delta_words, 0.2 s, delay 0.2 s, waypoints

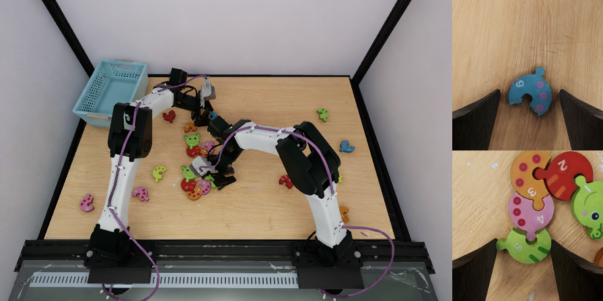R -40 830 359, -53 75 -40, -60 -1 80, 63. L -54 830 642, 86 50 8, 9 1 -100, 72. Camera 849, 0 86 50, 100 0 0

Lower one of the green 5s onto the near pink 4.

R up 3 cw 1 open 27 L right 0 tipaway 0 open 1
